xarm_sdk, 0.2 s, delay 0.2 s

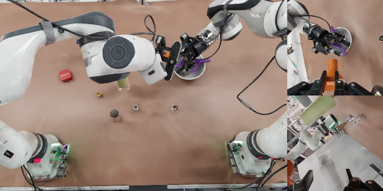R 342 -145 251, -68 73 -10, -41 -48 -78, 63. L 303 -62 418, 46 -37 -81, -78 26 -57, 16. Camera -82 9 1055, 33 0 -94, -1 -100 -1
right.set_servo_cartesian([341.7, -145.3, 251.3, -97.2, 38.6, 38.4])
right.set_gripper_position(631)
left.set_servo_cartesian([302.6, -61.5, 418.0, -144.8, -9.6, -115.4])
left.set_gripper_position(157)

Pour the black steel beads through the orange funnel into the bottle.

right.set_servo_cartesian([320.9, -137.4, 219.8, -115.1, 41.5, 43.7])
right.set_gripper_position(633)
left.set_servo_cartesian([293.1, 1.5, 411.3, -144.0, 7.3, -130.2])
left.set_gripper_position(1)
